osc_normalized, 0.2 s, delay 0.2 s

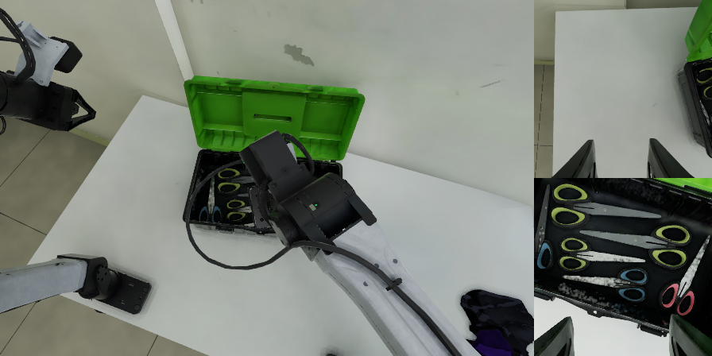R 259 -18 218, 36 23 -90, 51 -86 -2, 60. L 270 355 319, 50 2 -87, 0 -100 -2, 32. Camera 78 -60 718, 40 13 -91, 32 -95 0

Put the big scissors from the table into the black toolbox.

done
